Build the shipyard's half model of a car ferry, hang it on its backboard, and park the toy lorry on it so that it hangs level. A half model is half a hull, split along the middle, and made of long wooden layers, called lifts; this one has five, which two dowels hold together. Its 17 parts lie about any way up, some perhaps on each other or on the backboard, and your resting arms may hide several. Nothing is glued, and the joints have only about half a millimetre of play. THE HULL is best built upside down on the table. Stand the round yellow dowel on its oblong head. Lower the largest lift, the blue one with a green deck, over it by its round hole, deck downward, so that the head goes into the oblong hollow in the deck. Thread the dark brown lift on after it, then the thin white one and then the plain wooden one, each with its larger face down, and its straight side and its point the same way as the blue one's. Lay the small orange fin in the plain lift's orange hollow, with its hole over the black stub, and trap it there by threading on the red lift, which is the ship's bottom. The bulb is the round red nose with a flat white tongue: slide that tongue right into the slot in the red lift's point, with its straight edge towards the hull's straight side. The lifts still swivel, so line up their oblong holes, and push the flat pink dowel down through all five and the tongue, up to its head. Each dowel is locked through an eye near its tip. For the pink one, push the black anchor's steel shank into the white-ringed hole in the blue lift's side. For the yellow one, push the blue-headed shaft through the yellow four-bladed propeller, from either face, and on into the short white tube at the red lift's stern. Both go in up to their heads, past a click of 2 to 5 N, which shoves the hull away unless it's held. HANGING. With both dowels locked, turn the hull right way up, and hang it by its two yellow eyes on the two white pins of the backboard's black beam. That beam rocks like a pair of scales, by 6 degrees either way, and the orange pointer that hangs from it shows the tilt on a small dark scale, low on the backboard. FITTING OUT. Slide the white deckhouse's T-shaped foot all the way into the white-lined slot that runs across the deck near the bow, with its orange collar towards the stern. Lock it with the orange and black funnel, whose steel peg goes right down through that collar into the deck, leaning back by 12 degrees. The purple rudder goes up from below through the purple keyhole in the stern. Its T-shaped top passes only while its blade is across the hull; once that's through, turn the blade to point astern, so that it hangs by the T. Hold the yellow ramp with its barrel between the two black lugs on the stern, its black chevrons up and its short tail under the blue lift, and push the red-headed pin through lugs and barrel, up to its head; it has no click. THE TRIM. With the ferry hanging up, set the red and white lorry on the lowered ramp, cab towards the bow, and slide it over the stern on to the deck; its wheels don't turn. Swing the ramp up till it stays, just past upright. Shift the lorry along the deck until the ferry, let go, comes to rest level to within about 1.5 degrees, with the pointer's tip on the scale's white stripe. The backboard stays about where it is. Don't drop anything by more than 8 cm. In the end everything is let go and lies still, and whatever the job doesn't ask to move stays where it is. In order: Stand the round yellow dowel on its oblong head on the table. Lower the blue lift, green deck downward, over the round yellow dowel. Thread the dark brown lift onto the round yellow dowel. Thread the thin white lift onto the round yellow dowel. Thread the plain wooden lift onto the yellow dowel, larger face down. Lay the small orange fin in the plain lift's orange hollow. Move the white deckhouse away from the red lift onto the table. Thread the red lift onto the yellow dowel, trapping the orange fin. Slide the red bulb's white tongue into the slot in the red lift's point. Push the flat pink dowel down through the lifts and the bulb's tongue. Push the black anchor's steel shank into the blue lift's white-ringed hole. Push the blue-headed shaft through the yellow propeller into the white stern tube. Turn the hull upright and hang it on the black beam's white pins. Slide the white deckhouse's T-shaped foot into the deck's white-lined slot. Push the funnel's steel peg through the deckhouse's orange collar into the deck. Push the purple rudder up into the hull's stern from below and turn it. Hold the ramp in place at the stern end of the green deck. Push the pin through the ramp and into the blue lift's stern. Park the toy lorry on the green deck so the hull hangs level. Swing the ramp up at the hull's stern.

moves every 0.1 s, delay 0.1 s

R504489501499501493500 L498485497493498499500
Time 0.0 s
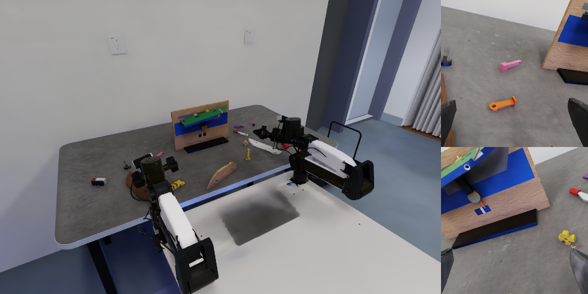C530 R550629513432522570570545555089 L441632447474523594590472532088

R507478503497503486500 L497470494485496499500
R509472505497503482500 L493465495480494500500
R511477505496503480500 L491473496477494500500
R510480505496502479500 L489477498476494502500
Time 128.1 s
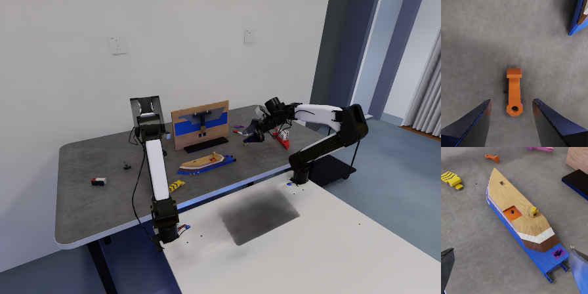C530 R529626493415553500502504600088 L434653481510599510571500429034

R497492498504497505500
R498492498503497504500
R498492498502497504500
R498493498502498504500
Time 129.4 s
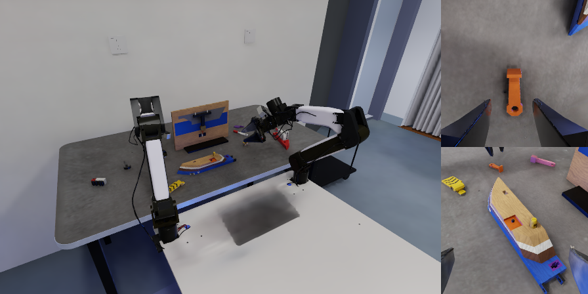C530 R528624492413549499499500600088 L434654480510599509571500429034

L503517504
L502511505
L501508504
L501508504
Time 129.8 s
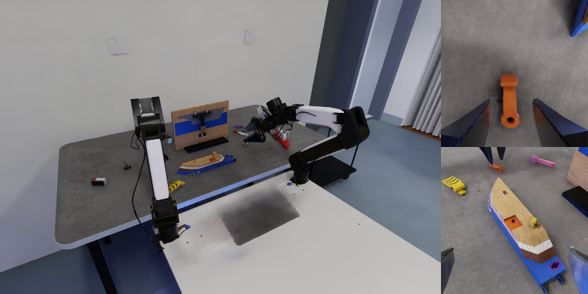C530 R528624492413549499499500600088 L435659480510599509570499429034

L501508503
L501507503
L501507503
L501508503
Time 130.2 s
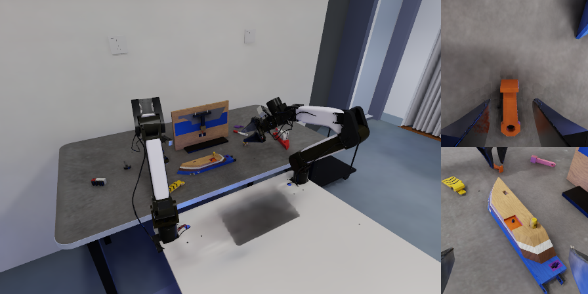C530 R528624492413549499499500600088 L436662481510599509570499429034

L501505503
L500502503
L500501502
L500500502500500500467
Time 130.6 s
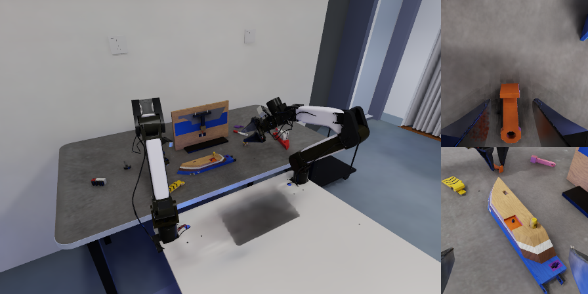C530 R528624492413549499499500600088 L436664481510599509570500429034

L500500502500500500467
L500500502500500500482
L500499502500500500491
L500499501500500500491
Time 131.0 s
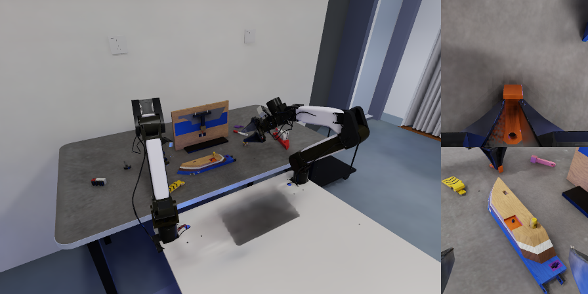C530 R528624492413549499499500600088 L436664482510599510570500429010

L501500500500500500491
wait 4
L502487497500501500491
L503474495500502501491
L515467482500510501491
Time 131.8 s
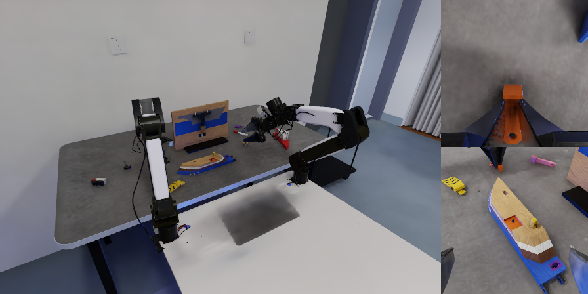C530 R528624492413549499499500600088 L436659481510599510570500429010

L527469470500517502491
L530479474499522502491
L525487486499523502491
L521493498499523503491
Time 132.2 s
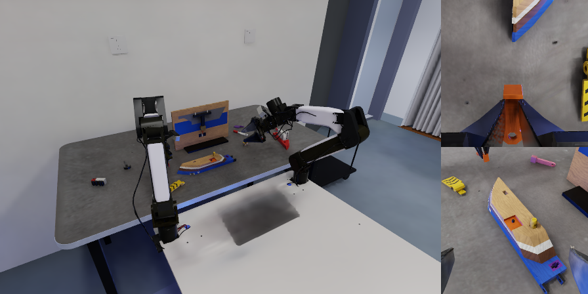C530 R528624492413549499499500600088 L446650473509599508551502414010

L521494503499523503491
L521495508500522502491
L520497510500522502491
L520498511500523502491
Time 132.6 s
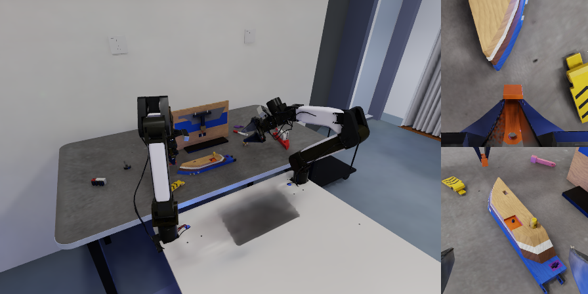C530 R528624492413549499499500600088 L455648476508600506525503403010

L521498511500523502491
L522497511500523502491
L522497510499523503491
L523498509499522503491
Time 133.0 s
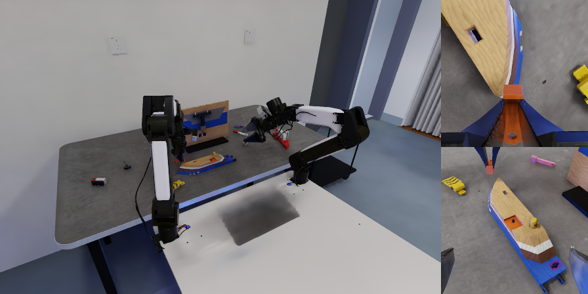C530 R528624492413549499499500600088 L463647481507600504496504400010

L524499508499522502491
L524499507500523502491
L524499506500523502491
L525499505499523502491
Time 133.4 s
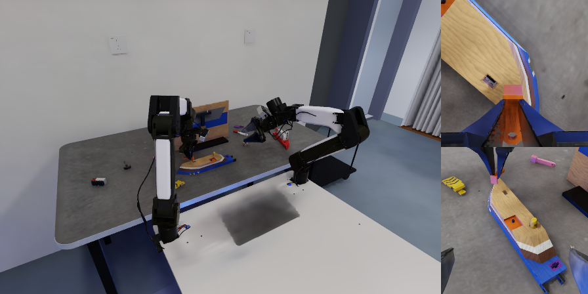C530 R528624492413549499499500600088 L473647484505600503468504405010

L525500505499523502491
L526500503499523503491
L526500503499522503491
L526500502499522502491
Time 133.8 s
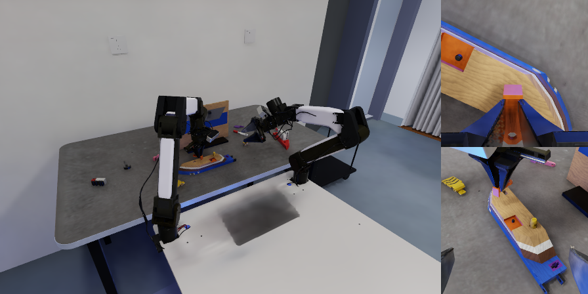C530 R528624492413549499499500600088 L483647486503600502442503418010

L525501500499522502491
L515500499499515502491
L513500499499513502491
L513500499499513502491
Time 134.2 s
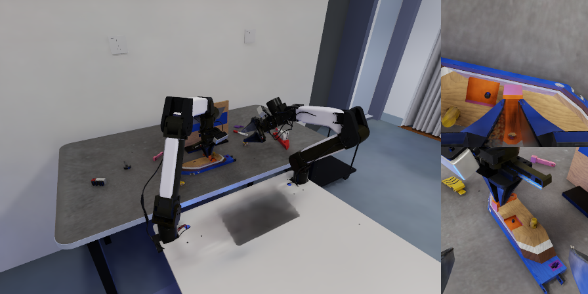C530 R528624492413549499499500600088 L491647487502600501427502432010

L515501498499513501491
L511501498499510501491
L506504499499506501491
L503507498499504501491
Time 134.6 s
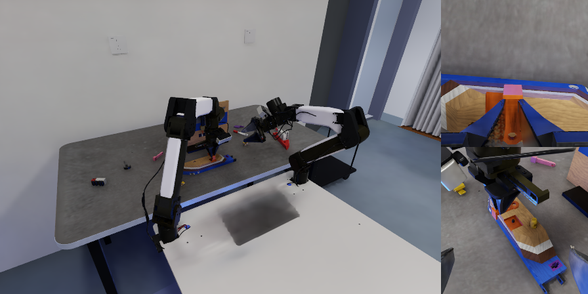C530 R528624492413549499499500600088 L496647487501600501419501442010

L503508499499504501491
L503508500499504501491
L503508499500503501491
L503508499500503501491
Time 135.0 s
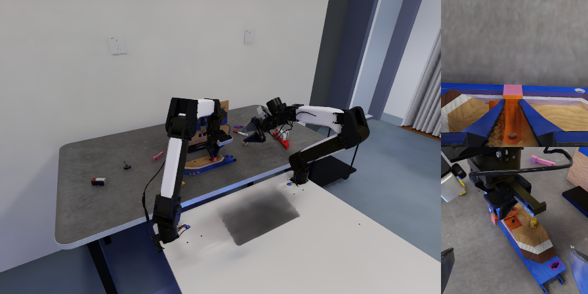C530 R528624492413549499499500600088 L497650487500600500417500445010

L502505500
L500503500
L499502499
L499502499
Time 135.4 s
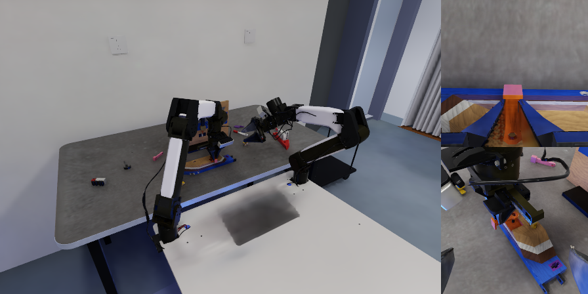C530 R528624492413549499499500600088 L498651487500600501416500446010

hold
hold
L499504499
L498507499
L499505500
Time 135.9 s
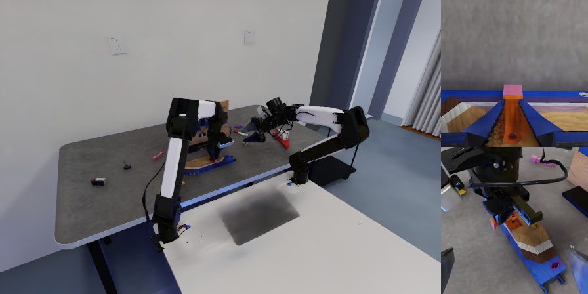C530 R528624492413549499499500600088 L497652486500600500416500447010

L499503501
L499502501
L499502501
L499502501
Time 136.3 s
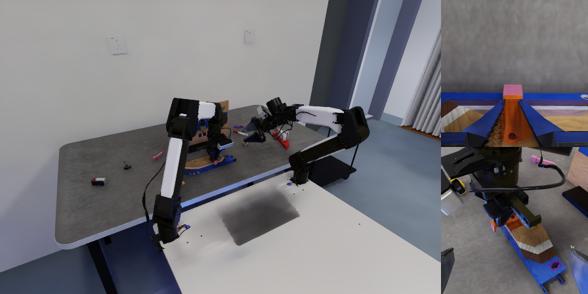C530 R528624492413549499499500600088 L497653486500600500415500447010

L499502500
L499503500
L500504500
L500503501
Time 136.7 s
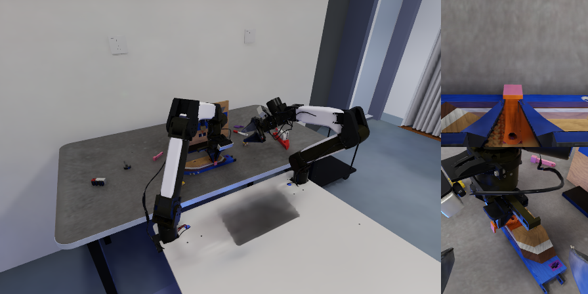C530 R528624492413549499499500600088 L497654486500600500415500447010

L499504501
L499503500
hold
hold
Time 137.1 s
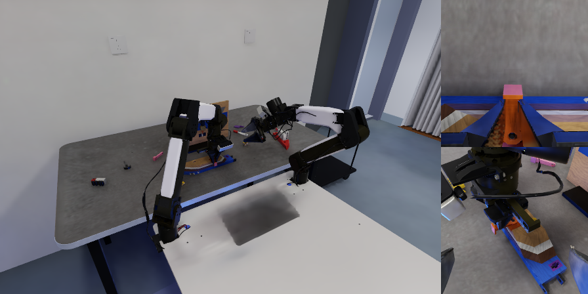C530 R528624492413549499499500600088 L497655486500600501415500447010

hold
L499500500500500500514
L500500500500500500513
L500500500500500500510
hold
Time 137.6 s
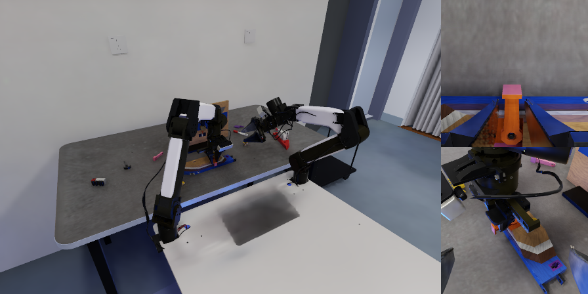C530 R528624492413549499499500600088 L497655486500600500415500447022

hold
hold
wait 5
R502499510495505498460 L500488500
R503498519489511495460 L500477500
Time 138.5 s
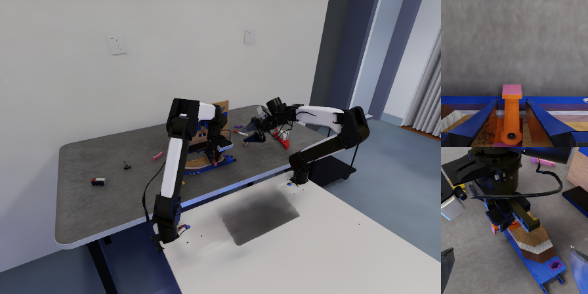C530 R528624493413550500501502600074 L497654487500600501415500447022

R504498523485514494475 L495470498501494498540
R505499523484515494494 L490469495501488495540
R507500524484515494500 L487475495501483492540
R508500524484515494500 L485482495502480491532
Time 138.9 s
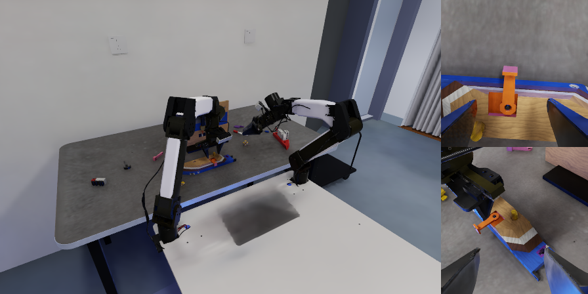C530 R530623503418557505520520596049 L494643486504600504422506438068

R508500523484515495500 L486487494502480490520
R509501523484515495500 L488488496502480489508
R510501523485516495500 L488488496503480489500
R511501523485516495500 L488488495503480489500
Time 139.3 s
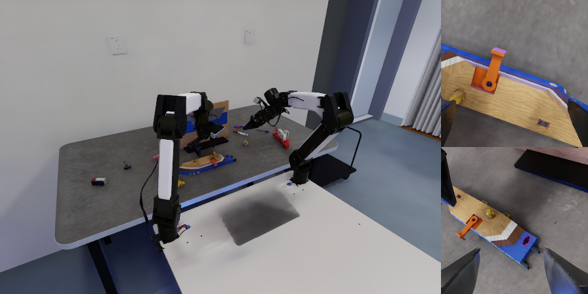C530 R533623512423564509540536585049 L488638484514599509441515420088

R511502523484516495500 L489487495503480488500
R512503523484516496500 L490487496502480488500
R513503522485516496500 L490488495502480487500
R514503522485516496500 L490488494503480487500
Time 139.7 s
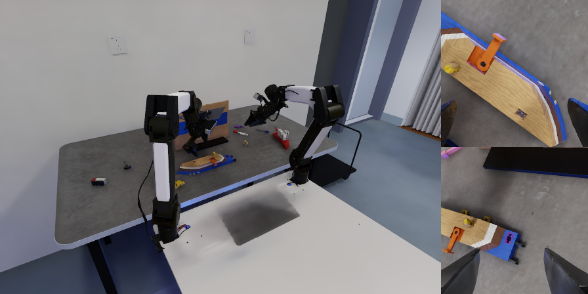C530 R537623521429570512558547567049 L482634481523596516465524409088

R515504522485516496500 L490488493503480487500
R516505521484517496500 L491488494503481487500
R516505520484517497500 L491488493503481487500
R517505520485517497500 L491488493503481486500
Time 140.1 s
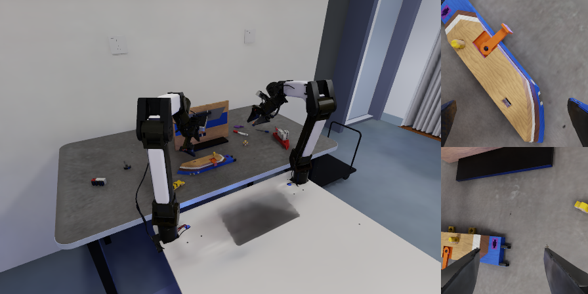C530 R542624530435575512572555543049 L477630477531592526493529405088

R518506519485516497500 L492488492503481486500
R519506519485516497500 L492488492503482486500
R520507518485517497500 L493490491503482485500
R520507517485517497500 L493490491504482485500
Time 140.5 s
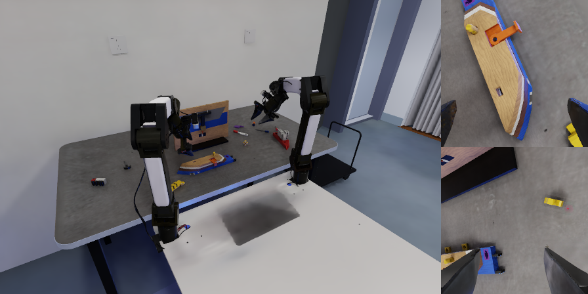C530 R549626538440579512580558516049 L473627473537585537520531407088

R521507516485517497500 L493489491504482485500
R522508516484517497500 L494489491504483484500
R523508515484517497500 L495490491504483484500
R523509514484517498500 L495490490504483484500
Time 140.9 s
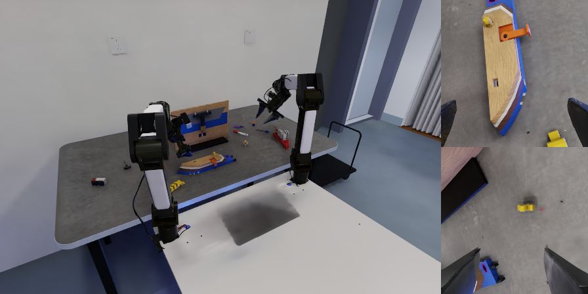C530 R557628545445583510582556488049 L470625468541577548546528416088

R524509513485517498500 L495491490504484484500
R524510512485517498500 L495491489505484484500
R525510511485517498500 L496492489505485483500
R526511510484518498500 L497492489505485483500
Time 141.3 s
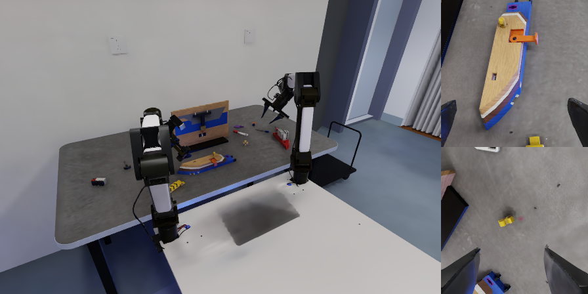C530 R566631552448585507577550462049 L468624462544567560567520429088

R527511509484518498500 L498494489505486483500
R527511507484517498500 L498495488506486483500
R527511506484517498500 L498496488506486482500
R527512505484517498500 L498496489506487482500
